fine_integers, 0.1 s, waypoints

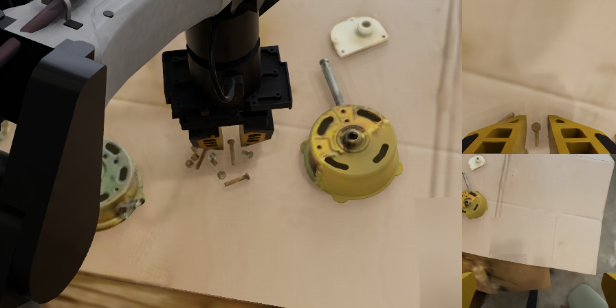R 278 -273 310, 46 1 -89, 0 -100 -1, 94. L 426 45 16, -1 1 -100, 13 -99 -1, 14. Camera -5 -12 705, 51 7 -86, 4 -100 -6
27822,-27297,30983,-30408,-19,-7423,9400,42624,4549,1568,-31219,-2035,192,1410

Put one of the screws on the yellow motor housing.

27827,-27296,30993,-30406,-20,-7430,9400,42624,4549,1568,-31193,-2027,136,804
